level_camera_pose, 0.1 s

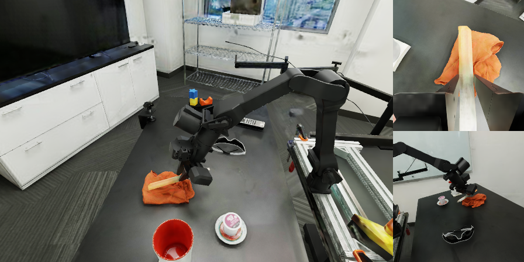R -48 504 429, -50 84 -18, -34 1 94, 19. Camera 581, 0 61 79, 100 0 0
R488626357450584482466501594019

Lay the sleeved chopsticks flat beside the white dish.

R499628351450584479463501593014
